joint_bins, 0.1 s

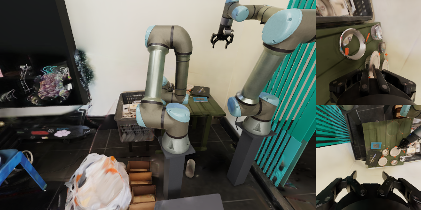R joints 80 -106 97 -99 -94 10, 460 -231 420, 30 -11 -95, 34 94 0, 88. L joints 63 -56 136 -222 -101 99, 547 89 47, 60 -51 -62, 47 -39 79, 16. Camera -581 531 603, 84 -23 -49, -26 -96 0

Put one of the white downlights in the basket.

128 128 128 128 128 128 255 128 125 127 132 128 128 0
